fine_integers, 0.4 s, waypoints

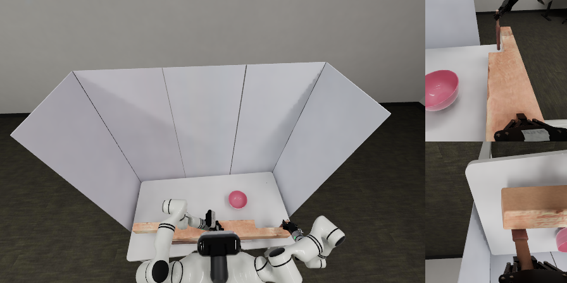R 266 -474 206, 74 -2 -67, 3 100 1, 24. L 253 -53 157, -2 -71 -70, -100 2 0, 0. Camera -77 34 1421, 66 -4 -75, -5 -100 1
26565,-47375,20592,321,23018,-66,2369,25320,-5300,15700,17335,-17758,7217,0

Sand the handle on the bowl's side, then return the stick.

26307,-48246,20536,315,23064,-108,0,25322,-5031,15508,17395,-17815,7144,0
